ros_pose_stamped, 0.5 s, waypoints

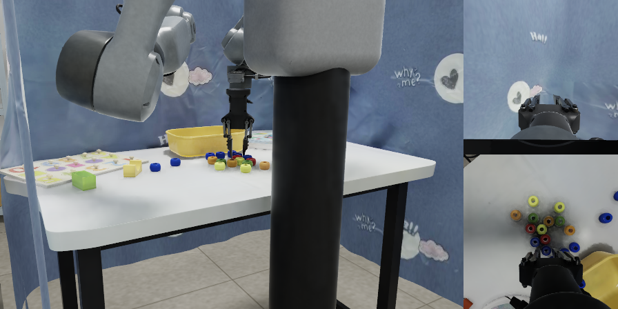R 414 -100 12, 0 1 -100, 57 82 1, 33. L 476 315 303, 81 57 -8, 58 -82 0, 39. Camera -556 464 268, 85 -48 -22, -49 -87 0
right_pose: {position: {x: 0.4144, y: -0.1002, z: 0.0125}, orientation: {x: 0.298, y: 0.955, z: 0.003, w: 0.001}}
right_gripper: {position: 0.0332}
left_pose: {position: {x: 0.4758, y: 0.3148, z: 0.3030}, orientation: {x: -0.701, y: -0.223, z: -0.646, w: 0.204}}
left_gripper: {position: 0.0392}

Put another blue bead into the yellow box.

right_pose: {position: {x: 0.4361, y: -0.1020, z: 0.0679}, orientation: {x: 0.345, y: 0.938, z: 0.010, w: 0.017}}
right_gripper: {position: 0.0086}
left_pose: {position: {x: 0.4759, y: 0.3150, z: 0.3032}, orientation: {x: -0.701, y: -0.223, z: -0.646, w: 0.204}}
left_gripper: {position: 0.0396}
